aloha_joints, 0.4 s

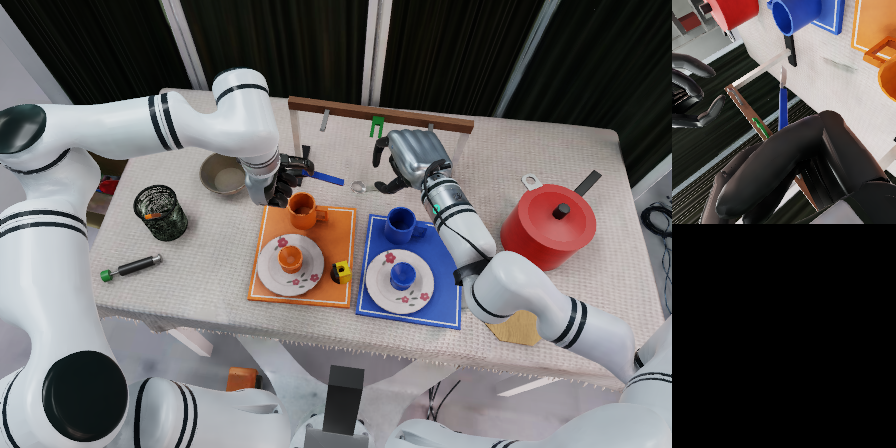R joints 35 -102 55 -118 -18 54 -94, 434 -7 223, -2 74 -67, 93 25 26, 27, tips -22 100 115, -40 122 135, -37 79 86, -44 88 62, -63 86 55. L joints -68 -76 -62 -92 -75 89 23, 433 109 203, 57 -71 -41, 18 60 -78, 7, tips 3 96 106, 24 107 136, 24 83 82, 40 84 70, 57 81 61. Camera 5 1 834, 47 7 -88, 15 -99 0
[-1.187, -1.324, -1.086, -1.614, -1.306, 1.546, 0.406, 0.07, 0.003, 0.096, 0.106, 0.024, 0.107, 0.136, 0.024, 0.083, 0.082, 0.040, 0.084, 0.070, 0.057, 0.081, 0.061, 0.612, -1.780, 0.953, -2.061, -0.323, 0.940, -1.638, 0.26, -0.022, 0.100, 0.115, -0.040, 0.122, 0.135, -0.037, 0.079, 0.086, -0.044, 0.088, 0.062, -0.063, 0.086, 0.055]

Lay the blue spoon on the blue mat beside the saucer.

[-1.277, -1.404, -1.084, -1.619, -1.279, 1.577, 0.202, 0.00, 0.003, 0.096, 0.106, 0.024, 0.107, 0.136, 0.024, 0.083, 0.082, 0.040, 0.084, 0.070, 0.057, 0.081, 0.061, 0.617, -1.801, 0.946, -2.046, -0.340, 0.942, -1.638, 0.27, -0.022, 0.100, 0.115, -0.040, 0.122, 0.135, -0.037, 0.079, 0.086, -0.044, 0.088, 0.062, -0.063, 0.086, 0.055]
